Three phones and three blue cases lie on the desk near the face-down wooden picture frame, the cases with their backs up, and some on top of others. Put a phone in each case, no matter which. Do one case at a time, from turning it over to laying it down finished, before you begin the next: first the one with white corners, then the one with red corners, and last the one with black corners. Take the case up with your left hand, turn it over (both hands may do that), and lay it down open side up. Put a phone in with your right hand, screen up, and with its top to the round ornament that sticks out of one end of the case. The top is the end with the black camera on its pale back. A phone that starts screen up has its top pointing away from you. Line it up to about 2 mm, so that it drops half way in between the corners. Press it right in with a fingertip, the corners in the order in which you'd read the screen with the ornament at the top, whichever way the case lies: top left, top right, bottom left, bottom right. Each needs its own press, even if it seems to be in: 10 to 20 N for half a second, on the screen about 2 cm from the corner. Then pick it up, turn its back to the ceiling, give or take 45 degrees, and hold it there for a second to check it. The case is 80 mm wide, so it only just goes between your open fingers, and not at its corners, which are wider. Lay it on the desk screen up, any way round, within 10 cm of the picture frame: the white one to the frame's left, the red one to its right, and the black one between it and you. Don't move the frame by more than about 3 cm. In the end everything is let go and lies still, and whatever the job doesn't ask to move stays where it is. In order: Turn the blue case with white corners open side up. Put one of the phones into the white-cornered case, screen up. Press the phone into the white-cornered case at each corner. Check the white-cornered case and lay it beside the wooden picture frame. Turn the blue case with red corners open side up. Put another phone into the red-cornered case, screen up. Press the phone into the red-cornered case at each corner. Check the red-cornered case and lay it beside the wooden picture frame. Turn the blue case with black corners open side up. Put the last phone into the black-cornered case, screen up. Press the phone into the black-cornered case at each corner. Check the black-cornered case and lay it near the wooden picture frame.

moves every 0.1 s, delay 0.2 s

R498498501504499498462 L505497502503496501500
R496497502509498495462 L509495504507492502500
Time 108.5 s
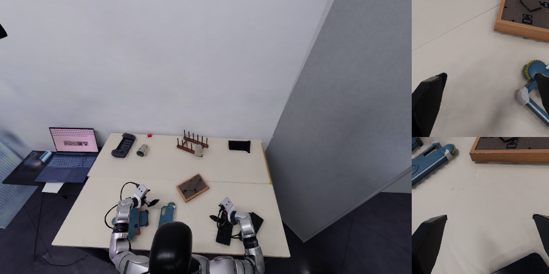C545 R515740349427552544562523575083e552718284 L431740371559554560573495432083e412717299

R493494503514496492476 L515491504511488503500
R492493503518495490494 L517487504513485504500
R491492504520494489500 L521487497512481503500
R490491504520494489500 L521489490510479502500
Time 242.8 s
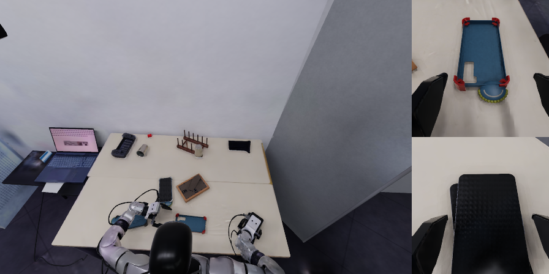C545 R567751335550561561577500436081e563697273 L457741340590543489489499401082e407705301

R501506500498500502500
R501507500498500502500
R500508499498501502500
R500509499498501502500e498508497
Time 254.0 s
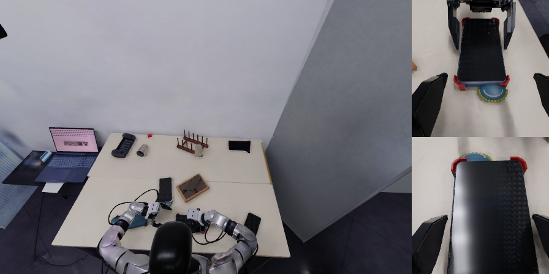C545 R479754338426566508511501599082e547709306 L457741340590543489489499401082e407705301

R491472497499498493460
R487471495498496489460
R483479492498494485460
R482488490497494482460
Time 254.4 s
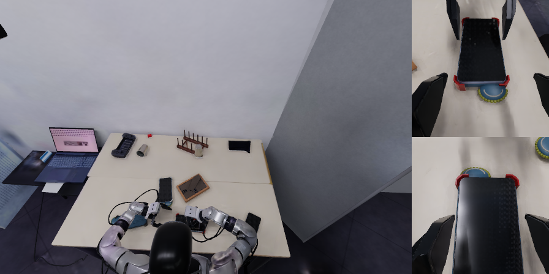C545 R477745339429571507508499600058e545705310 L457741340590543489489499401082e407705301

R485505491497495482463
R490516493496497483480
R494520497497499486500
R497513500499500491500
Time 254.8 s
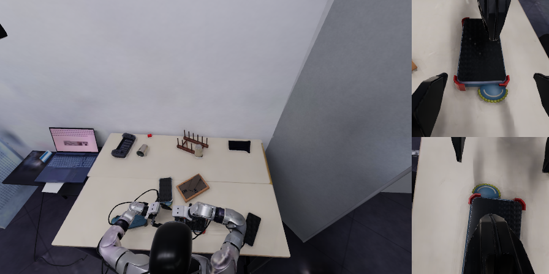C545 R469741336444583500498499600001e534699320 L457741340590543489489499401082e407705301

R499511502500500494500
R498510503500500496500
R497509502500499496500
R496508503501500497500
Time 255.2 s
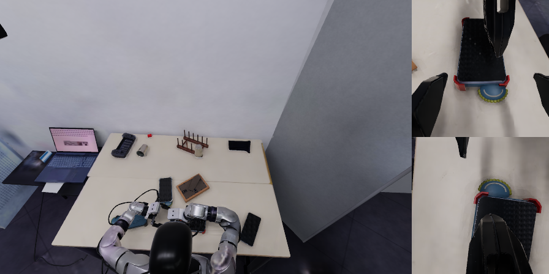C545 R467746334453588497496501600000e528699322 L457741340590543489489499401082e407705301

R496507502501499497500
R496507502500499497500
R497507502500500497500
R498504502
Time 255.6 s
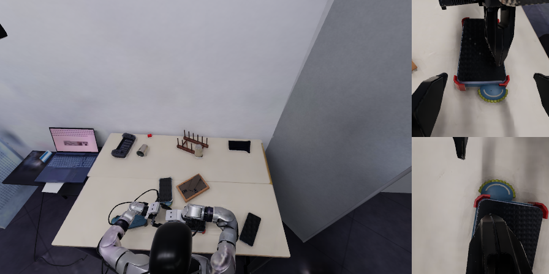C545 R466749334457590496494502600000e525699323 L457741340590543489489499401082e407705301

R499501503
R500500503
R500500503
R500500502
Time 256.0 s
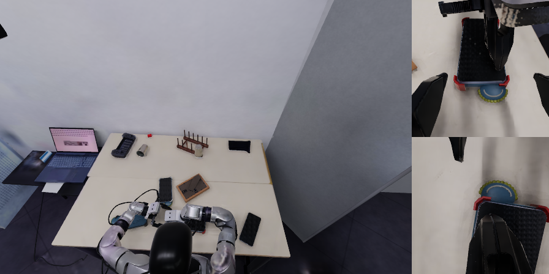C545 R465750334459591495494502600000e523700323 L457741340590543489489499401082e407705301

R499499502
R499499502
hold
hold
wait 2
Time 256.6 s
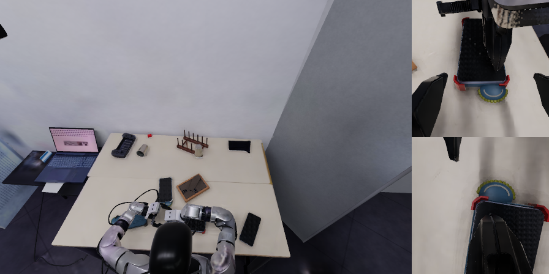C545 R465750335459591496494502600000e523700323 L457741340590543489489499401082e407705301

R500503500
R500507500
R500510500
R501512499
R504512498499500499500
R506512497499500498500
R507511496498500497500
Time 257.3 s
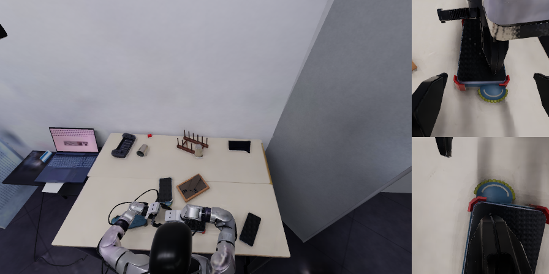C545 R465753335459591496494501600000e523701323 L457741340590543489489499401082e407705301

R509512496498501496500
R511513495497502495500
R512514495497502495500
R514515494496503495500
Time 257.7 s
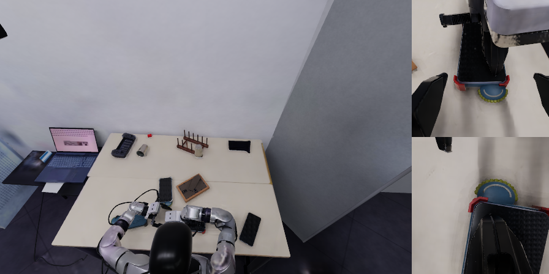C545 R465754335459591496493501600000e523701323 L457741340590543489489499401082e407705301

R514515494496502495500
R513514494497502495500
R513514494497502495500
R513513495497502495500
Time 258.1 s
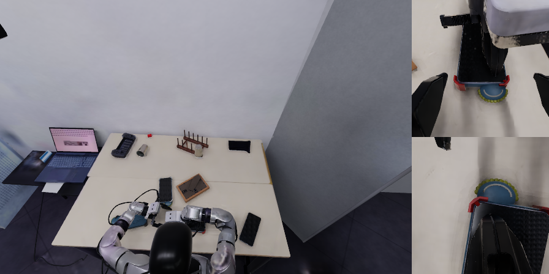C545 R465754335458591496493501600000e523701323 L457741340590543489489499401082e407705301

R513513495497503495500
R513513495497503495500
R513513495497503495500
R513514495496502494500
R513514495496502494500
R513513494496502494500
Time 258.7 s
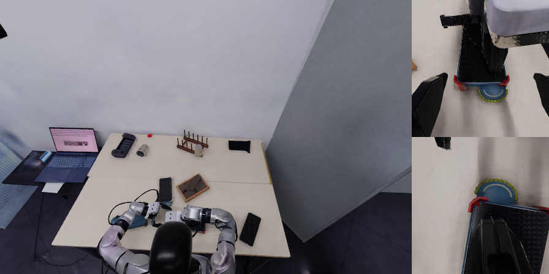C545 R465754335458591497493501600000e523701323 L457741340590543489489499401082e407705301

R513513494497502495500
R513513494497502495500
R513513495497502495500
R513513495497502494500
R513513495497503494500
R510510495497502495500
R507508496498501496500
R504504497498501498500
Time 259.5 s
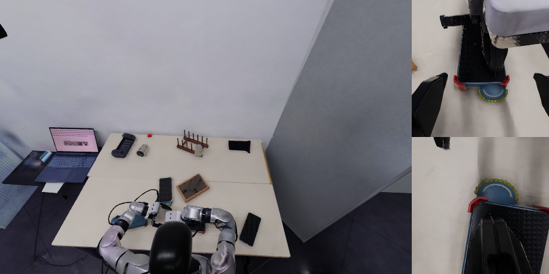C545 R465754335458591496493501600000e523701323 L457741340590543489489499401082e407705301

R501501498499500499500
R500496498
R499491498499500500500
R500489507
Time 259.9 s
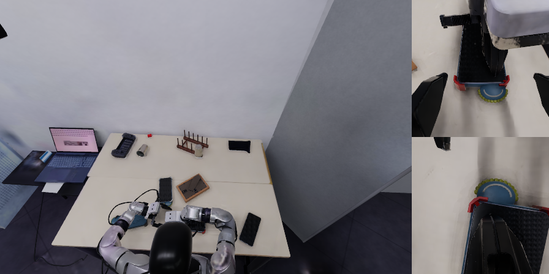C545 R465754335459591497493501600000e523701323 L457741340590543489489499401082e407705301

R500488514
R503493525
R505500528
R505503522
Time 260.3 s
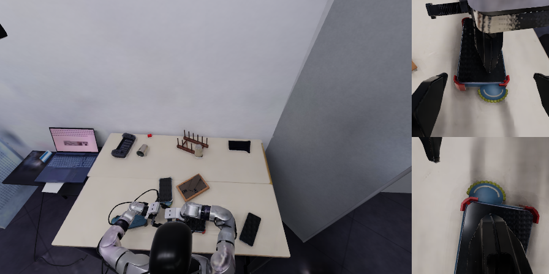C545 R465750339459591496493501600000e522698324 L457741340590543489489499401082e407705301

R503506513
R502509507
R501510503
R502510501
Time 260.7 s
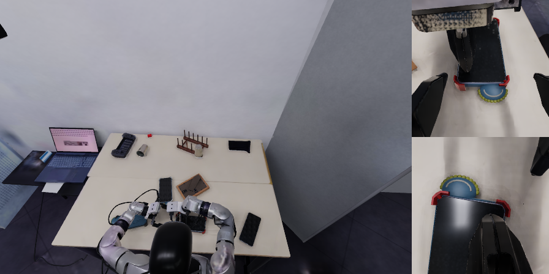C545 R466751346459591496494501600000e521697324 L457741340590543489489499401082e407705301

R504511498
R506511498499501498500
R507511497
R508511497498501497500
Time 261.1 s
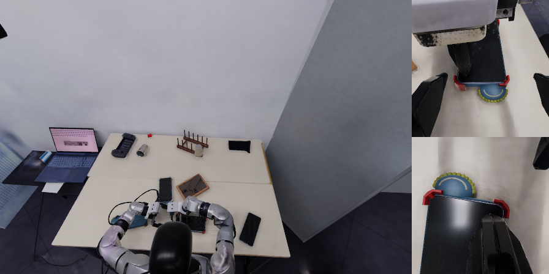C545 R466754346459591496494501600000e520698324 L457741340590543489489499401082e407705301

R509512496498502496500
R511514495497502496500
R512515494497502495500
R512515495497502496500
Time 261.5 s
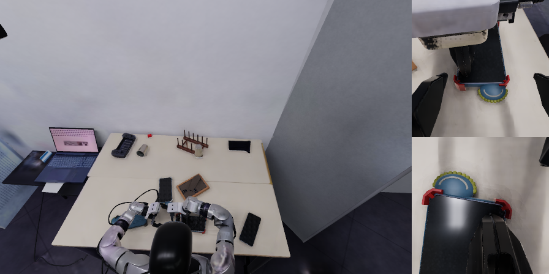C545 R466754346459591496493501600000e520698324 L457741340590543489489499401082e407705301

R511514495497502496500
R511513495497502496500
R511513495497502496500
R511513495497502496500
R511513495497502496500
R511513495497502496500
R511513495497502496500
R511513495497502496500
R511514495497502496500
R511513495497502496500
R511513495497502496500
R508511496497502496500
R506508497498502497500
R503504498499501498500
R501500499500500500500
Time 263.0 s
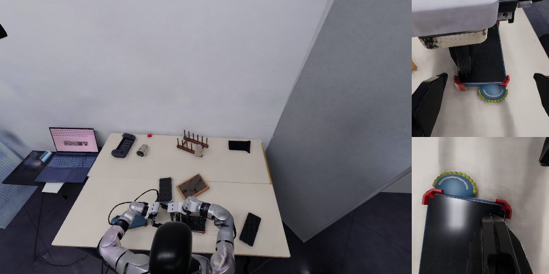C545 R466754346458591496493502600000e520698324 L457741340590543489489499401082e407705301

R501496499
R500491499
R510489495
R519489490
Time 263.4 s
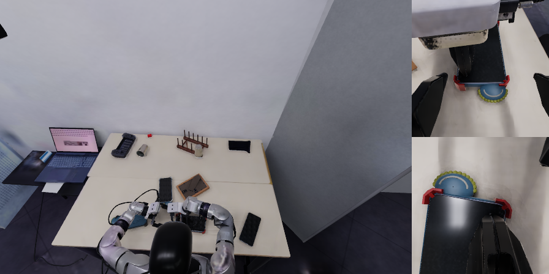C545 R467754346459591496493501600000e521698324 L457741340590543489489499401082e407705301

R529493484
R532498478
R531500478
R531500478
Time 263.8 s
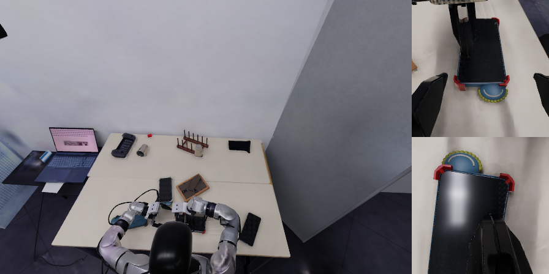C545 R475751344460592498495500600000e529695323 L457741340590543489489499401082e407705301

R532500478
R532500479
R528501479499498502500
R525503481
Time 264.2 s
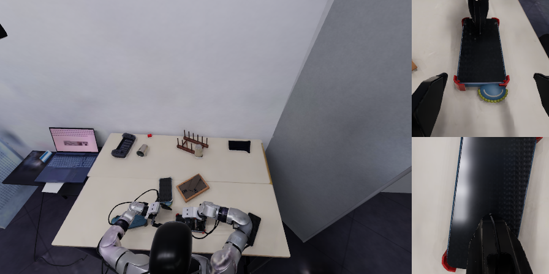C545 R488751338460592497495501600000e541694317 L457741340590543489489499401082e407705301

R520504484
R512507489
R507510492
R504512495
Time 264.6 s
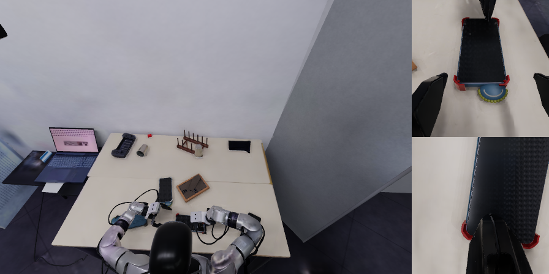C545 R496751333459591497495500600000e549692311 L457741340590543489489499401082e407705301

R504511497
R506511497498501499500
R506511495498501498500e502508496
R508512494497502497500
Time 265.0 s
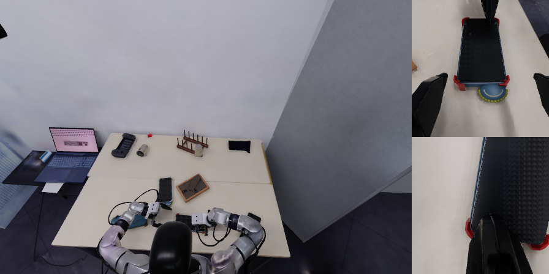C545 R497754332458591497493501600000e550694310 L457741340590543489489499401082e407705301

R510512493496503496500
R511512493496503496500
R512514491495503496500
R513514491495503496500
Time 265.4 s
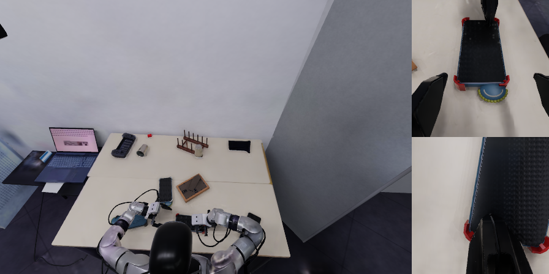C545 R497755332458591497493500600000e550695310 L457741340590543489489499401082e407705301

R513514490495503496500
R512513491495503495500
R512513491495503495500
R512513491495503495500
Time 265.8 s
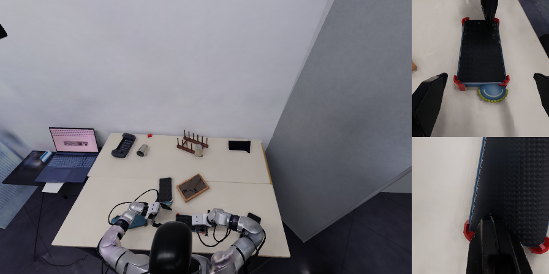C545 R497755332457590497493500600000e550695309 L457741340590543489489499401082e407705301

R512513491495503495500
R512513491495503495500
R512513491495503495500
R512512491495503496500
R512512491495503496500
R512513491495503495500
R512513492496503495500
R512513492496503495500
R509510493496503496500
R506507494497502497500
R504502495497501498500
R502498496498501499500
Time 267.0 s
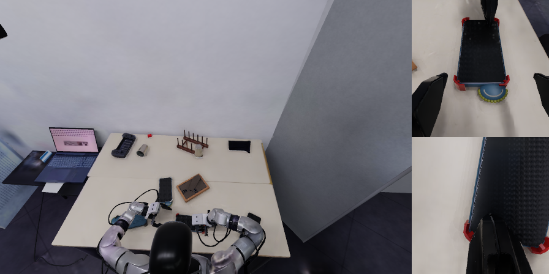C545 R497755332457590497492500600000e550695309 L457741340590543489489499401082e407705301

R502494501
R502489506
R503491518
R505496524
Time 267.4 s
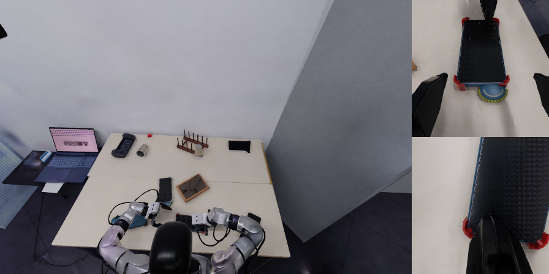C545 R497753333459591497493500600000e550694310 L457741340590543489489499401082e407705301

R505499524
R505505516
R504509510
R503511505
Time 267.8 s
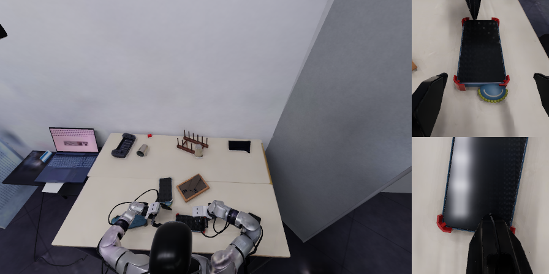C545 R498751340459591497494501600000e548693312 L457741340590543489489499401082e407705301

R503512501
R505512497
R506511496498501499500
R506509495498501498500
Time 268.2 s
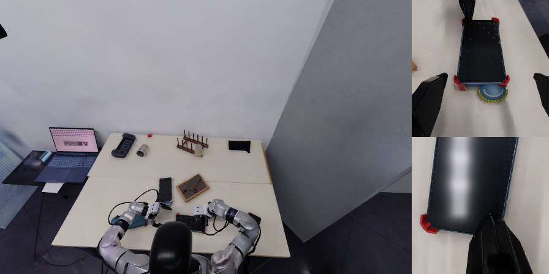C545 R498754343459591497494501600000e547695313 L457741340590543489489499401082e407705301

R508511494497502497500
R510513493496502497500
R511515492496503496500
R511515491496503496500
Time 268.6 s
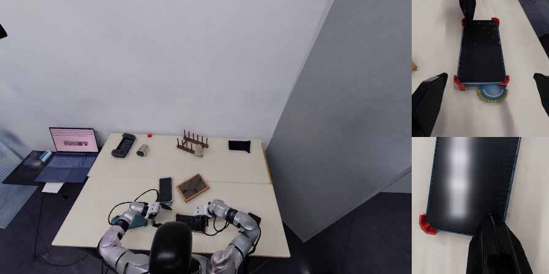C545 R498755343458591496493501600000e547695313 L457741340590543489489499401082e407705301

R511514492496503496500
R510514492496503496500
R510514492496503496500
R510513492496503497500
R510513492496503497500
R510513492496503497500
R510514492496503496500
R510514492496503496500
R510514492496503496500
R510513492496503496500
R510513492496503496500
R510513492496503496500
R507510494497502497500
R505507496498502498500
R503502497498502499500
R502497498498501499500
R501489498499501500540
R499482497499501502540
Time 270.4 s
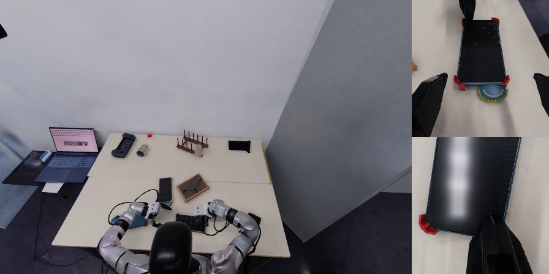C545 R498755343458591496493501600000e547695313 L457741340590543489489499401082e407705301

R493469496499502506540
R488460495499503509540
R482456494498505513539
R477456492498506517523
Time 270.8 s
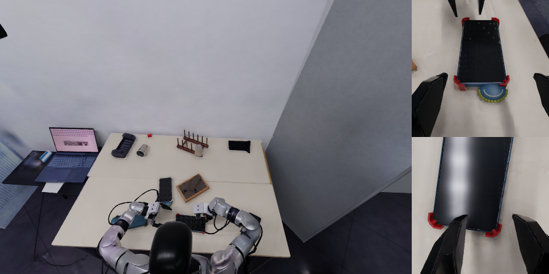C545 R498747343456590498495499600051e548692313 L457741340590543489489499401082e407705301

R473472492499507520508
R471486493499507522500
R474507493499506519500
R478515496500505516500
